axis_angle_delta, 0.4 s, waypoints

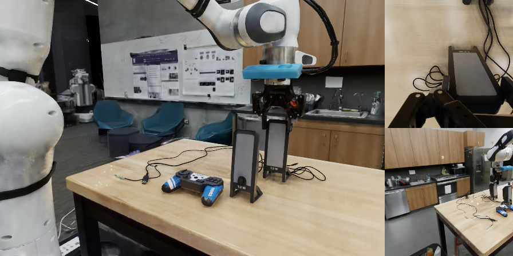R 545 -272 154, 1 0 -100, 5 100 1, 64. Camera -165 -469 305, 81 55 -20, 55 -83 -3

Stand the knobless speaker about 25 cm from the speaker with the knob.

position: -0.3 0.0 1.6; rotation: -0.05 1.00 -0.03 0.6; gripper: 2.4
